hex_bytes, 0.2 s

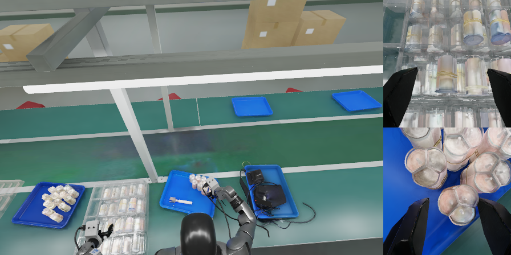R 93 1050 418, -28 87 41, 83 1 55, 45. L -448 938 209, -5 64 76, 100 -2 8, 70. Camera 1116, -2 74 67, 100 3 0

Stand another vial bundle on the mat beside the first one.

7EA8088297F88017F6C28800800800800800800239
